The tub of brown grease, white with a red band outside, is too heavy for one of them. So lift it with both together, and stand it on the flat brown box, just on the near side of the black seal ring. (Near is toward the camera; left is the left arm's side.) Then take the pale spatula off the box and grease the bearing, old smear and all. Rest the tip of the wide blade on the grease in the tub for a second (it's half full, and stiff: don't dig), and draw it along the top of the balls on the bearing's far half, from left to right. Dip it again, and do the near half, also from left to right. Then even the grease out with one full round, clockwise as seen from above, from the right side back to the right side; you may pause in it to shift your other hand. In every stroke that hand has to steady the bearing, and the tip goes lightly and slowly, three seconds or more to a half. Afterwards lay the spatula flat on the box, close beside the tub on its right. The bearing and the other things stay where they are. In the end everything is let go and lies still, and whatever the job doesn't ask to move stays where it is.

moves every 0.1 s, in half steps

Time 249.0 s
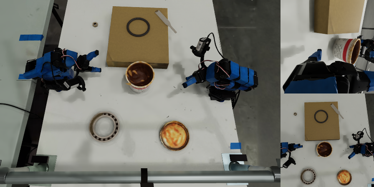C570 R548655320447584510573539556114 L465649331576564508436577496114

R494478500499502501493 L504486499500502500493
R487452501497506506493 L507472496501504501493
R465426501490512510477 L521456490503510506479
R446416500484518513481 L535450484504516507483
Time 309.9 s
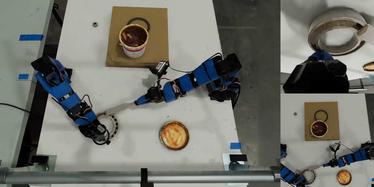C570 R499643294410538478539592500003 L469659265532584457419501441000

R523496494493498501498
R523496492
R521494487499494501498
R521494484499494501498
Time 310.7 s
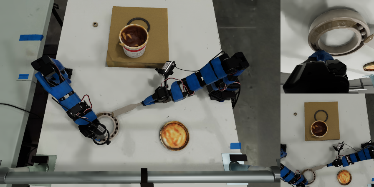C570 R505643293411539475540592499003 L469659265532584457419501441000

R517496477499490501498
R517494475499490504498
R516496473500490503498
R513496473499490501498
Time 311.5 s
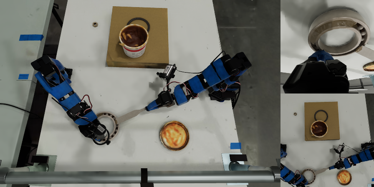C570 R508643288413539468540592502003 L469659265532584457419501441000

R504494473499490501498
R503494472499490501498
R501474479499492504498
R503454483500494503498
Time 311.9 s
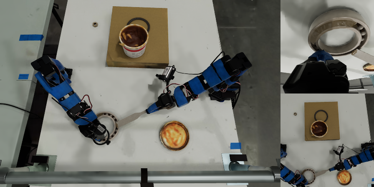C570 R508643285415541466542590504003 L469659265532584457419501441000

R503428486499496504498 L499488501
R500412486496496507498 L497476503
R499406487494496511498 L499470504
R497406486493496516498 L499440504
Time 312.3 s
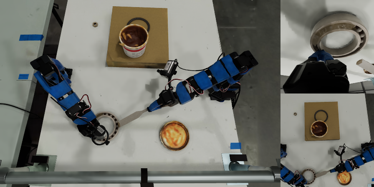C570 R509633285418547467548588507003 L467659267528588462418501442000

R499414487493496516498 L501408504493498496500
R500438489494496514498 L507416496489498491500
R503458489494496514498 L513434490483498489500
R504472490496496510498 L508452494489498491500
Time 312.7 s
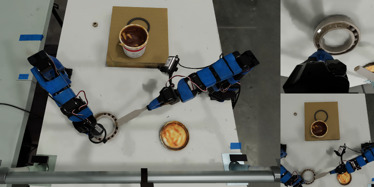C570 R508628285417545466546588506003 L465653270525591466418501442000

R503472489496496510498 L510450493487498490500
R501472490494496511498 L511450492486498489500
R501472490494496511498 L510454493486498491500
R503480494497498508498 L510460493487498490500
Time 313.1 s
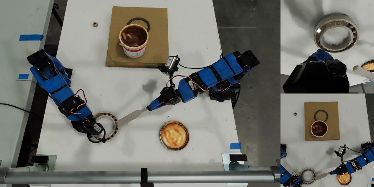C570 R509626284417543465544589506003 L465651270525591466418501442000

R501486496497498506498 L511464492487498490500
R500492497 L511464492487498490500
L510466493487498490500
L511468494487498490500
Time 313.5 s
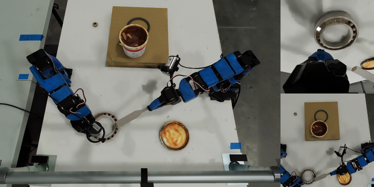C570 R509624283416542464543590505003 L465649269526589464418501442000

L508476494490498493500
L507486499494498497500
L504490499
L503494500
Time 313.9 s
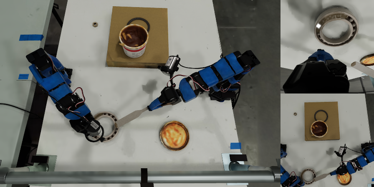C570 R509624283416542464543590505003 L466647268528588461418501442000

hold
hold
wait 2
R513500518501504501498 L496500504500500500514
R521500538503508500498 L493500504499502499505
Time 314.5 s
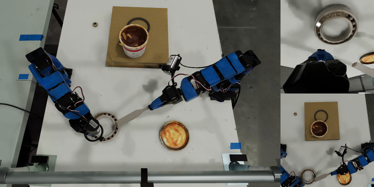C570 R510623284415539464541591504003 L466645268529587460418501442004

R531502557506514500498 L490500507
R534506571504520499498 L489504508499502499500
R537506574506522500498 L489500508
R523504545504514499498 L492502506499502499506
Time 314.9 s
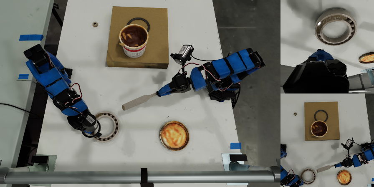C570 R516623296412539475540592502003 L464645270530586458418501442000

R523504545506516497498 L492500506497502497507
R531508559507520496498 L486500508497502497506
R537504574507528499498 L482500510496504499505
R524504550504520499498 L486502506
